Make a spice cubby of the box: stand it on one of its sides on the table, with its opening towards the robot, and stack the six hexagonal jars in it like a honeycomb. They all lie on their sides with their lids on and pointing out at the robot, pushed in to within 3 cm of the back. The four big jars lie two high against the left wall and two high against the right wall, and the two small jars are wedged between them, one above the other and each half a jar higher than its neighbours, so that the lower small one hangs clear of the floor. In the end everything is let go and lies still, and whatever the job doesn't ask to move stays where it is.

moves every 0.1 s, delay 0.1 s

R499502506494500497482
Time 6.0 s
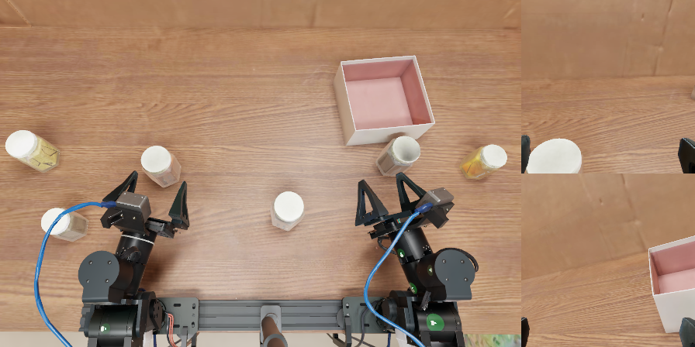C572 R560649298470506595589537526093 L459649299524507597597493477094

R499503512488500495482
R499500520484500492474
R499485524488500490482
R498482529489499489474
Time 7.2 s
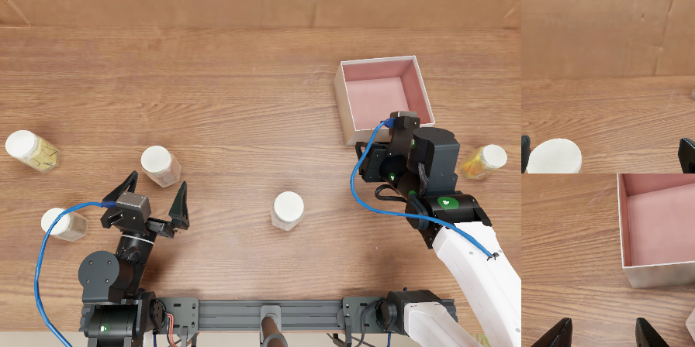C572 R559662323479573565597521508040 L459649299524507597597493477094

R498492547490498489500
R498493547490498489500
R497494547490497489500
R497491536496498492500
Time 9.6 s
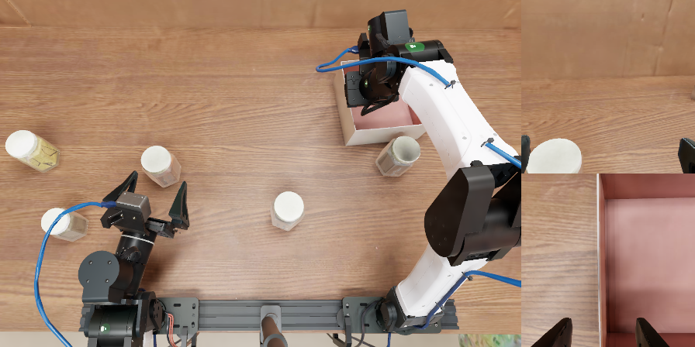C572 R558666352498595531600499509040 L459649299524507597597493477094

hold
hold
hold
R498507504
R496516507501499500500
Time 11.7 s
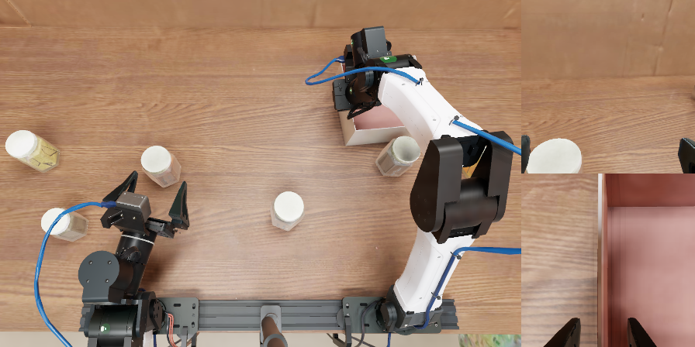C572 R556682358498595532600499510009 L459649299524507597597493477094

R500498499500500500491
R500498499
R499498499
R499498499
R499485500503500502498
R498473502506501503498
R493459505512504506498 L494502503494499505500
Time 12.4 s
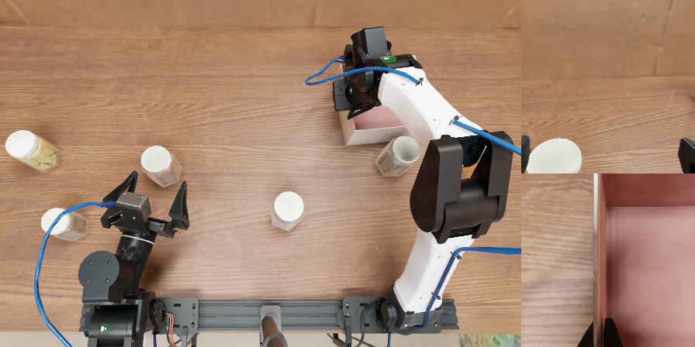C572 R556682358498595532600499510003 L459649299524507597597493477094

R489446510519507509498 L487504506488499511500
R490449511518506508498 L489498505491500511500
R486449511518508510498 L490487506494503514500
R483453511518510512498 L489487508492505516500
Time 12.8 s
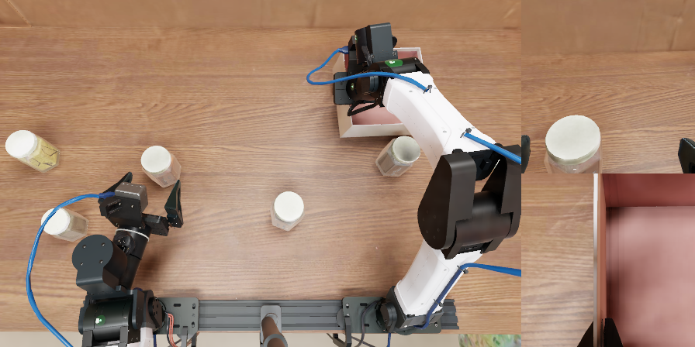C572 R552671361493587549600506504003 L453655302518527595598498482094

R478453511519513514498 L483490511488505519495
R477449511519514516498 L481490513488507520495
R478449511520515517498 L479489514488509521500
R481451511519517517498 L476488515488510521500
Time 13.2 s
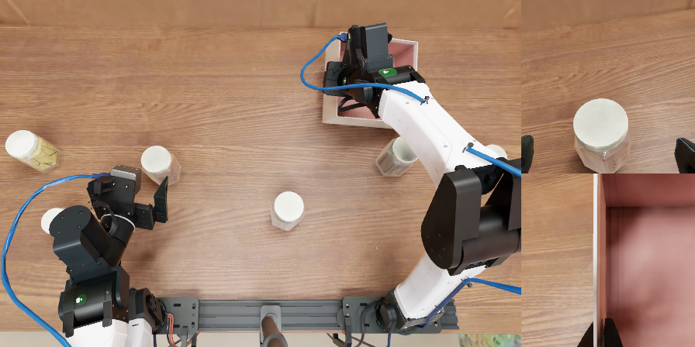C572 R544662365486576563598520497003 L447657304514548587598507480090

R483454510518518517498 L474488517489512521500
R483455510518518517498 L472488518490512521500
R484455509518518517498 L470490518489513521500
R486455508517519518498 L468491518488513520500
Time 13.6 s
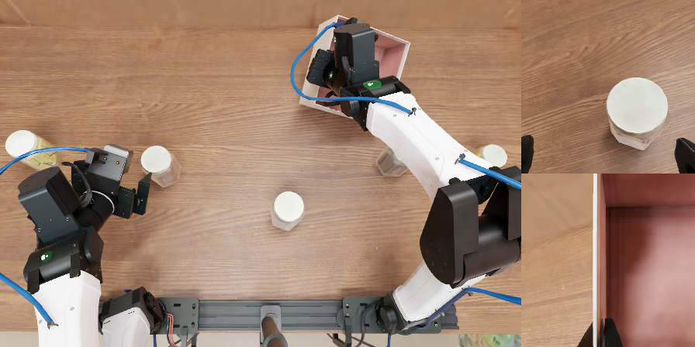C572 R534653369485560578591539488003 L437660309513570570593517466090

R487454508517519519498 L463490518489513521500
R488453508518519519498 L460491518488513522500
R488456507517519520498 L459493518487513522500
R488460506516519520498 L457494518487513521500
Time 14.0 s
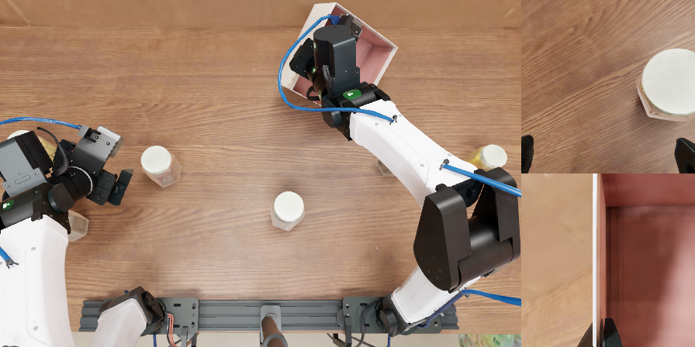C572 R527644372486546588581556484003 L428661313510582556585522453090

R489466506515519520498 L455495517486512521500
R489471508515519520498 L454496516486512520500
R489479510514519520498 L454497515485513520500
R488482510513519521498 L453497515484513520500
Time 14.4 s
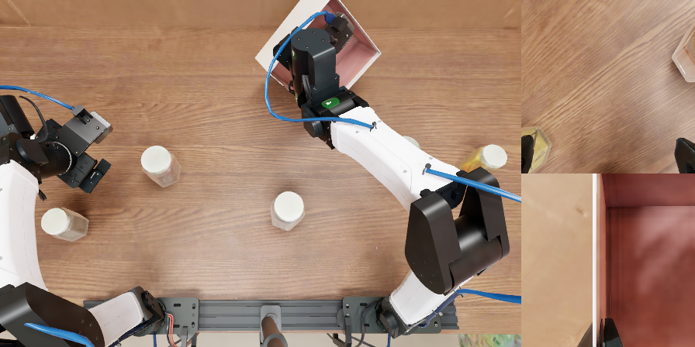C572 R519638373492530595566573483003 L416663317502592538575524439090

R487478511514519522498 L452497514484513520500
R486471511516519523498 L451497514484513519500
R487470511517519524498 L451498512483512519500
R487475510516519524498 L451499512483512519500
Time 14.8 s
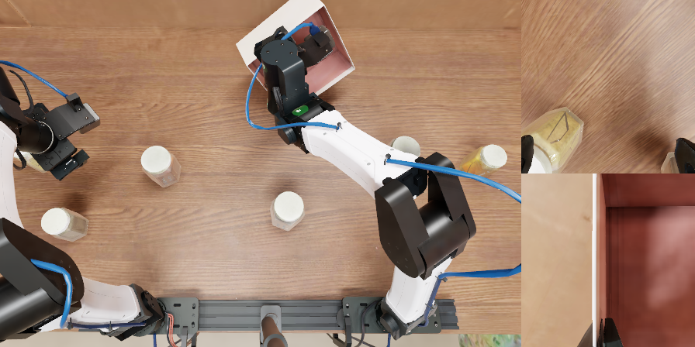C572 R512638375501518598548586483003 L403664321491597520563522425090

R487482510514519524498 L451499511482513518500
R487487509514519525498 L451500510481513518500
R487489508514519524498 L452500509482512517500
R490491506512517522498 L457500506484510515500
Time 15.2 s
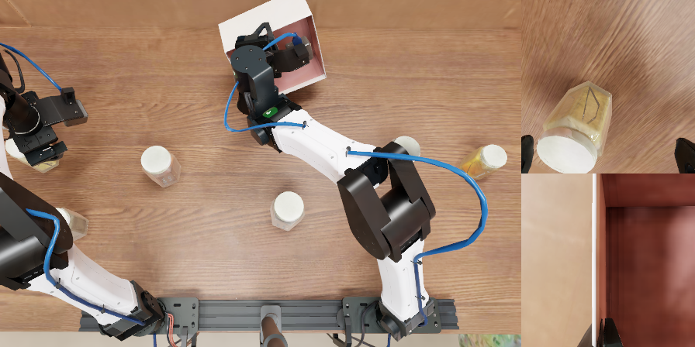C572 R504639378513509599527596488003 L391667325478598503550514414090

R493491505511515519498 L463499504486509513500
R499485503509512515498 L473496502491506510500
R500485503509510513498 L477496502493505508500
R499486503508509512498 L479497501494504507500
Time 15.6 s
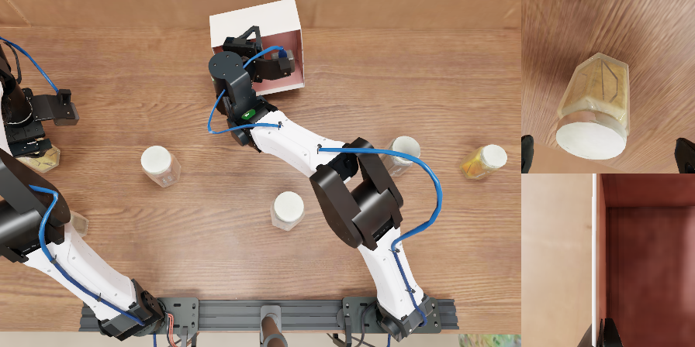C572 R501642379523506597514599491003 L383668326469595493543508410090

R496490503507508511498 L480499502494504507500
R495492502507507510498 L482500500493503506500
R496492502506507509498 L483499500494503505500
R497490502506506509498 L484498501495503505500
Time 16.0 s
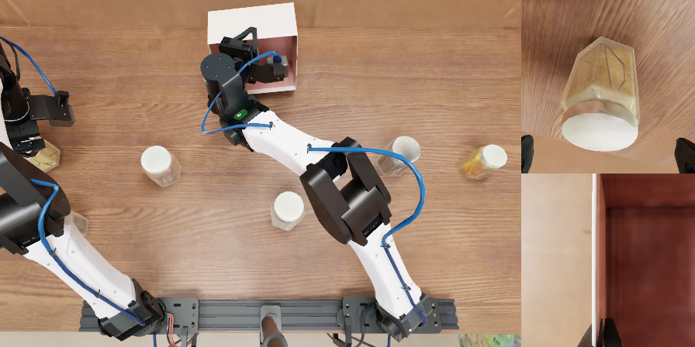C572 R499645379528504596507600493003 L379669327465593489539504408090

R497488502507506509498 L484498501495503505500
R497488502506506508498 L485498501495502505500
R498488502505505507498 L487498500496502504500
R500486502505504506498 L490498500498501503500
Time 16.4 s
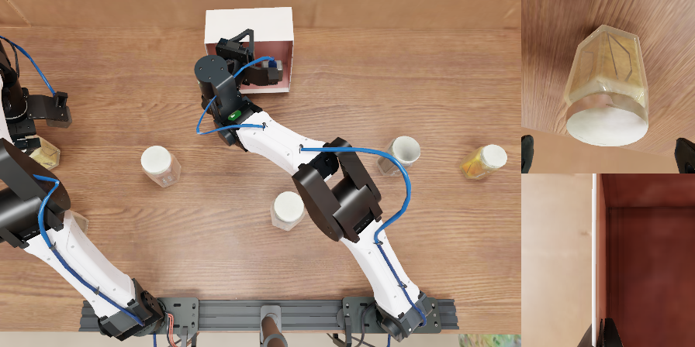C572 R498646380531503595503600495003 L377669327461591486537501407090

R501484502505503505498 L492497500
R501484502504502504498 L493497500
R501484502504502504498 L493497500
R500484502504502504498 L493497500
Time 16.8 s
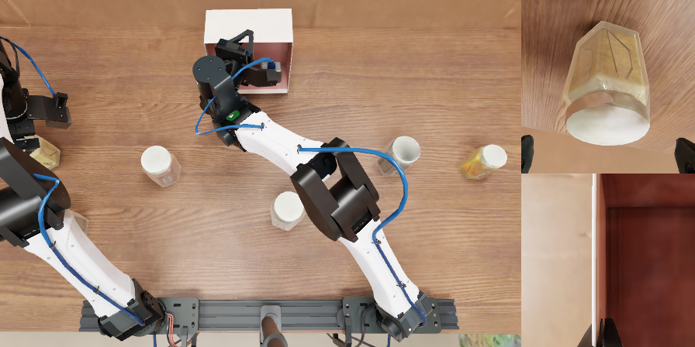C572 R498646380532503595502600496003 L376669327461591485537501407090

R500487501504502503498 L494498500
R501492501502501502498 L497499500
hold
hold
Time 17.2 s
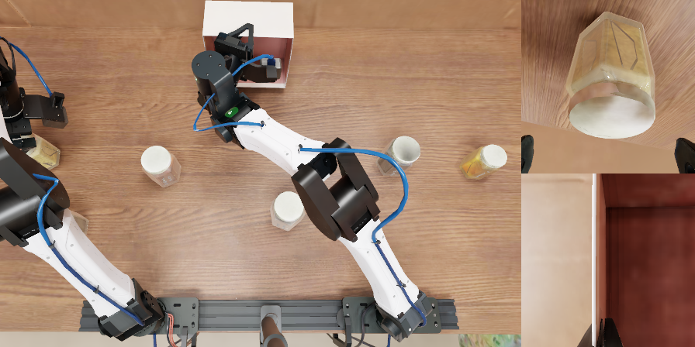C572 R498642380533501594498600500003 L375669327459590485537501407090

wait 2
R500507501 L500505499499499500500
R500514501 L501510497
R500518501 L499514496
R501518500 L499518494
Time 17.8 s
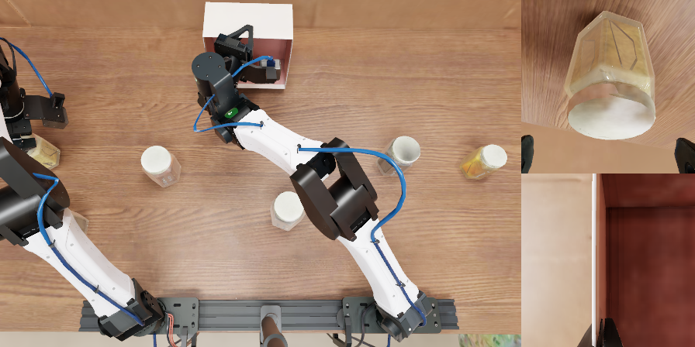C572 R498645380533501594498600500003 L375670327459590485537501407090

R501515500 L498518493
R502514499 L498516493
R502512499 L499512494
R502511499 L500510494
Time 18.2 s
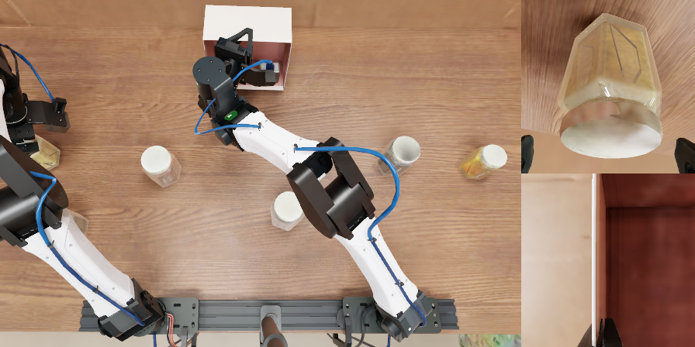C572 R498646381533500594498600501003 L373674326459590484537501407090

R502511499 L501508495
R502511499 L502508495
R502510499 L502506496
R502510499 L502506496
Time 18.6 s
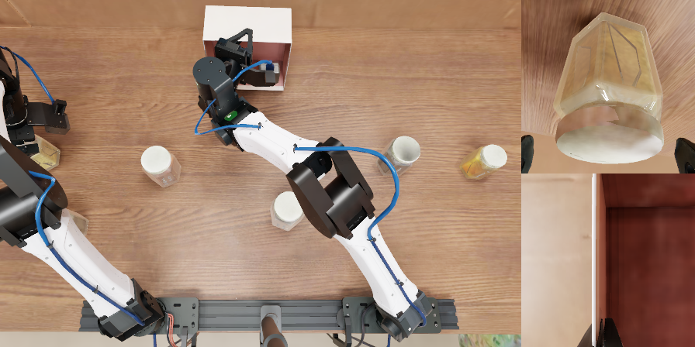C572 R498646380533500594497600501003 L373674326459590484537501407090

R502510499499500499540 L502506496
R502509499499500499540 L502506496
R501507499498500498523 L502504497
R501507500
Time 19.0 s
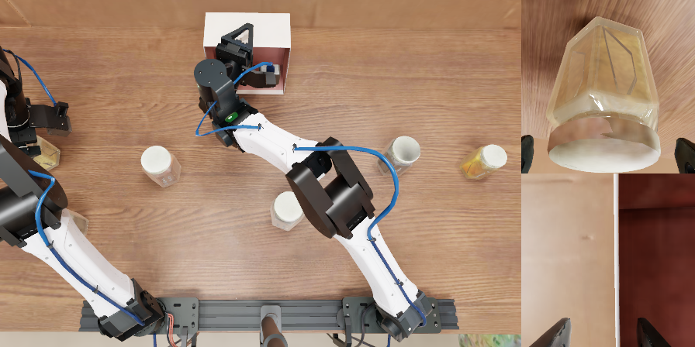C572 R498648380533500594497600501041 L373676325460590483537499407090

R501504489 L500499499500499500494
R500503477 L500498500501499500494
R499496466 L499498500501499500492
R497476460503500502500 L500498500501499500494
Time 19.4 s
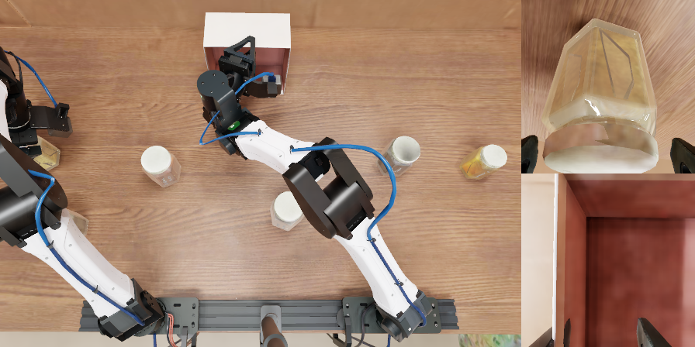C572 R499654375533503594501600497042 L373677325460590483537499407082

R498477458498497501516 L500498500501500500460
R500477458493493500516 L500498501501500500460
R504473462490490502523 L501499500500500499460
R502471466490487505516 L501499500500500499460
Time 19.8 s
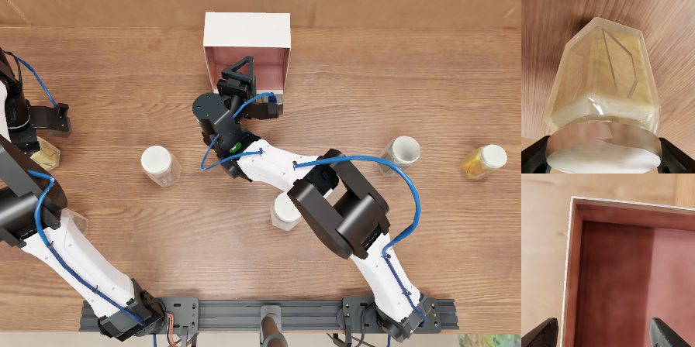C572 R500656361529512595510598484065 L373677325460590483538499407065

R501475470488484507523 L501489501503498500460
R499483471486483507516 L502480502506496500490
R499487473485483507507 L507475505513492499490
R501488475484483508500 L511469508520489499490
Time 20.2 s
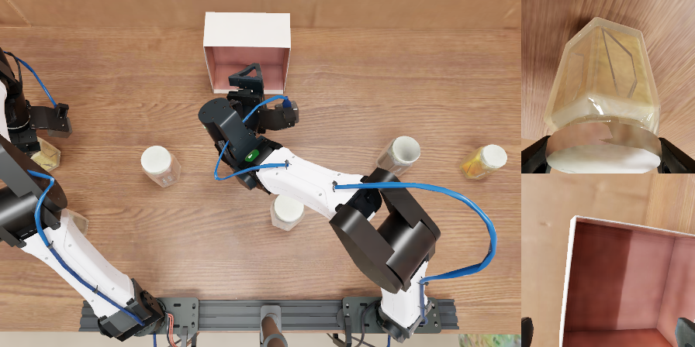C572 R504654350515534593516592464088 L375676325463591484541501409065

R501489475483483508500 L520467513525487500490
R502490474483484507500 L526467516527486500490
R503490474482484507500 L534472518527485499490
R506492475481485506500 L541477521526485497490
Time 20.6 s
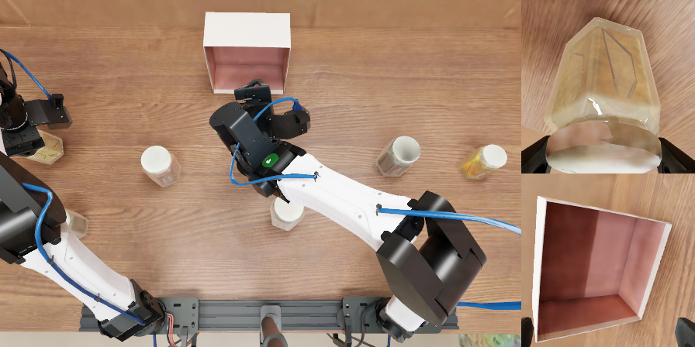C572 R505656341502553585522583448088 L379671326463593498552519417065

R507492475481485506500 L547481524525485496490
R506493475481485506500 L548482524525485495490
R506494473481484506500 L547483523525485495490
R506494473481484505500 L546482522525486495490
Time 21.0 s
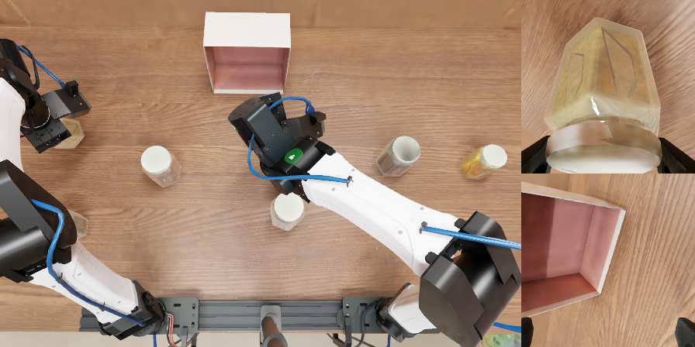C572 R509658332491572569528568432088 L393670332466593513563533430065

R505492472481483505500 L546482521524486495490
R504491472482483505500 L547482521524486495490
R502487473483483507500 L547483520524486495490
R501483475484483508500 L546483520524486495490
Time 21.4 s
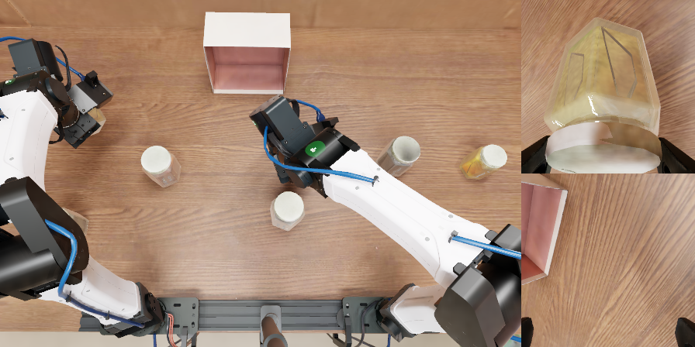C572 R515663321485588545539547421088 L406669338466590528572544446065

R500480476484483508500 L545483518524486494490
R499479477485483509500 L544482517524486494490
R498479477485483509500 L543482515524486494490
R499482477485483509500 L542482515524485494490
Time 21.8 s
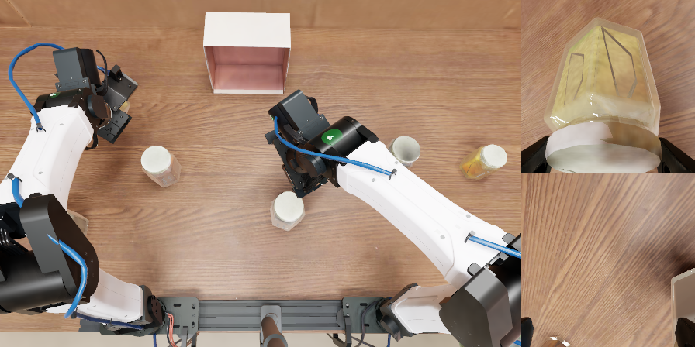C572 R520665309480597515551523417088 L423670343469584544580548465065

R498484478485484510500 L541482513524485494490
R499489478484484510500 L540483512524484494490
R498494478483484509500 L539484510524483494490
R497498479483483509500 L539484510524483493490
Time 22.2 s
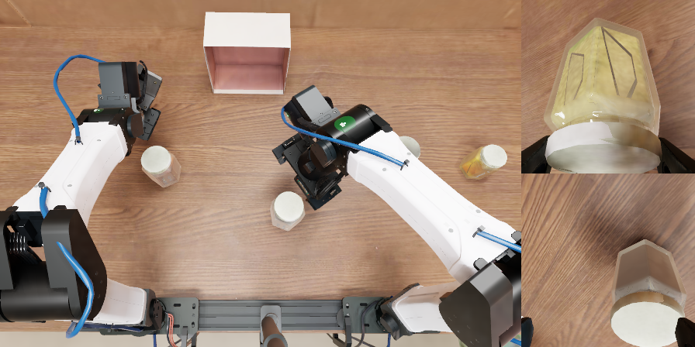C572 R523665299477597492560507420088 L436671346468577555585548481065

R494502481483483510500 L538484508525483493490
R492505482483484511500 L537484506525482493490
R491500492490489510500 L537484503526482492490
R491494501498493509500 L536485501526481491490
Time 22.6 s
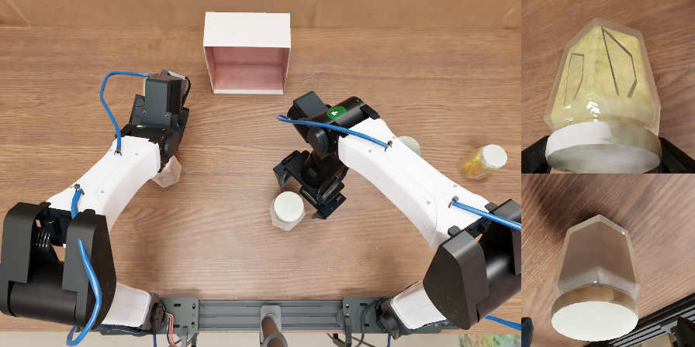C572 R523671291476591467571493430088 L450671347467567566590544501065

R492488506502497508500 L535487497526482490490
R494488507502498506500 L533490495526482489490
R495489507503499505500 L531492491524483487490
R495489508503500505500 L528494488523485486490
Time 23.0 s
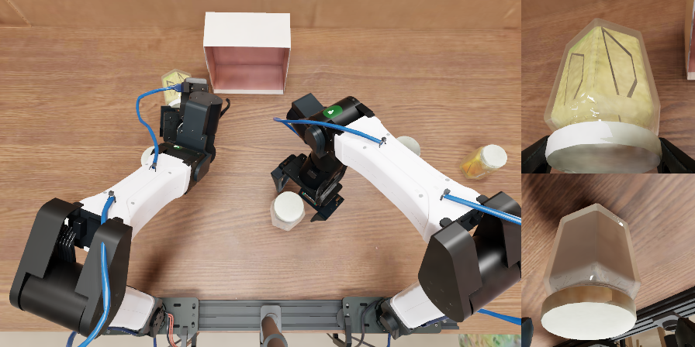C572 R522670291474590466573495432088 L465670345467553578594527521065

R496491506502500504500 L526495487522488484490
R497493504502500503500 L524496488521490482490
R498495502 L522501490517495480490
R499497501 L522505492514500479490
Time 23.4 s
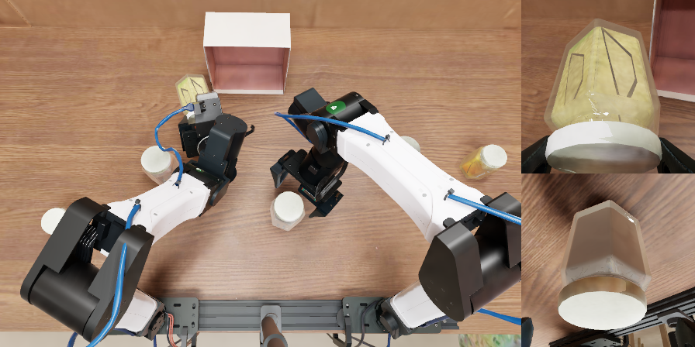C572 R521668292472590467573498432088 L473670342471544585596506529065

R500497501 L521511497511506480490
R500498500 L524516500508511481490
L526521503504516483490
L526520505501517485490
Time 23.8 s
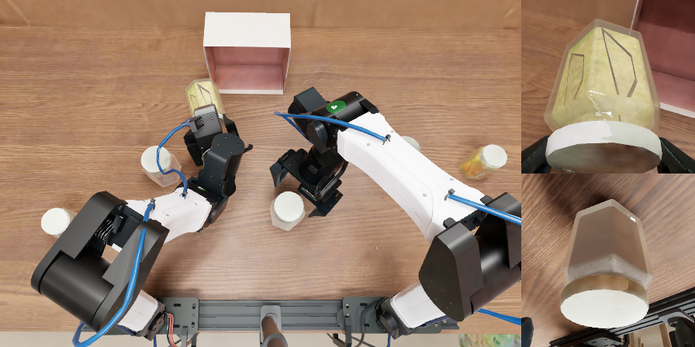C572 R521668293471590467573499432088 L479674341487538591596484521065

L523515506500515488490
L519510508500512490490
L517506509501510492490
L514505509501508493490
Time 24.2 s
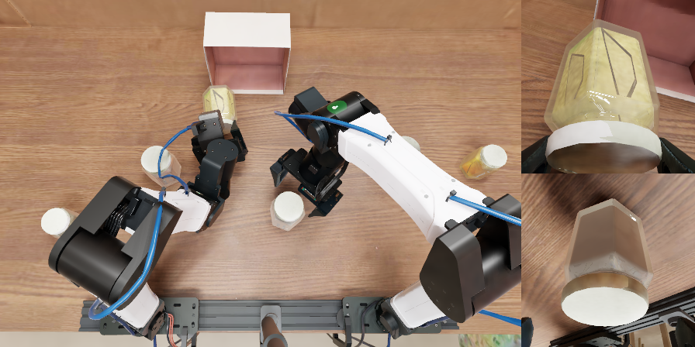C572 R521668293471590467573499432088 L484681342503541591596475509065

L513502509501507493490
L512499509502506493490
L512496511503506493490
L512496511503505494490
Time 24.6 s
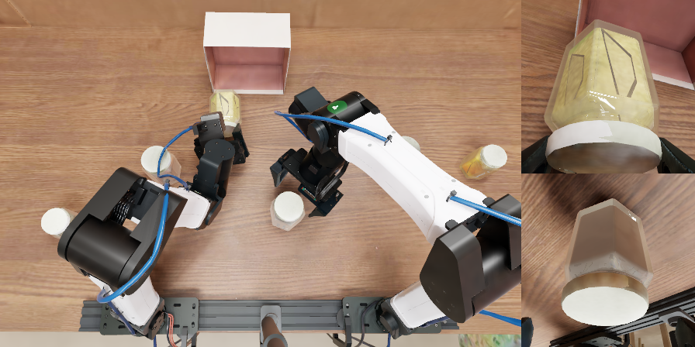C572 R521668293471590467573499432088 L486685342510544589595470504065

L512495511503505494490
L511491511504503495490
L509487512505502496490
L508485512505501496490
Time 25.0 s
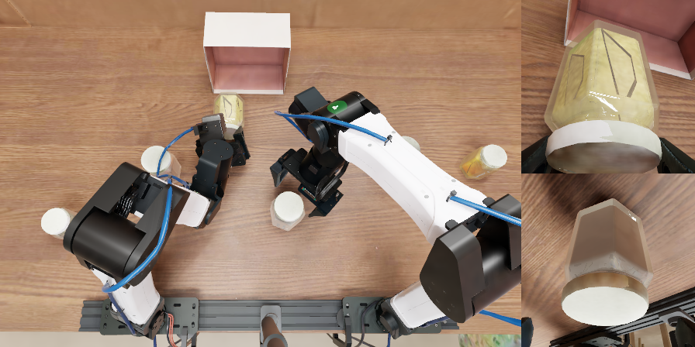C572 R521668293471590467573499432088 L487687342514546588595469501065

L507485513505501496490
L507484513506500497490
L507484513506500497490
L506486511505500497490
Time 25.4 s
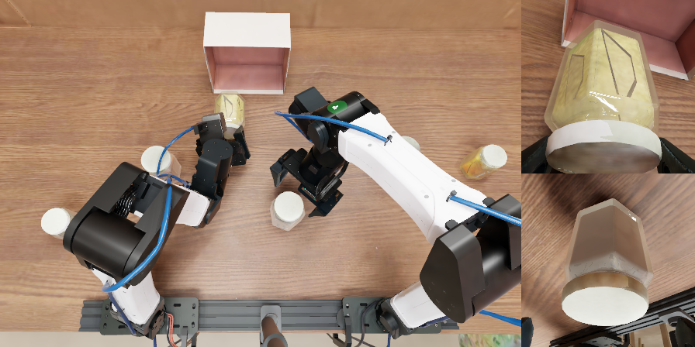C572 R521668293471590467573499432088 L487686343515544589594467500065

L504491507503500498490
L502496503
L501498501
L501498501
